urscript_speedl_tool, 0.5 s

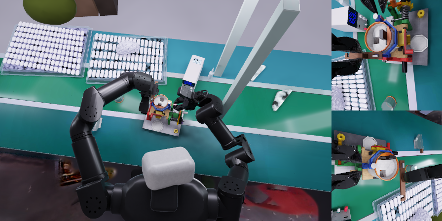R 51 1204 465, -58 79 18, 26 -3 97, 18. L -76 1160 532, 6 95 29, -97 0 22, 12. Camera 1389, 0 94 34, 100 0 0

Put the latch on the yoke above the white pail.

speedl(in_tool([0.000, 0.000, 0.000, 0.00, 0.00, 0.00]), a=5) # right
rq_move(203) # right
speedl(in_tool([0.001, -0.021, -0.003, 0.13, 0.00, 0.55]), a=5) # left
rq_move(255) # left
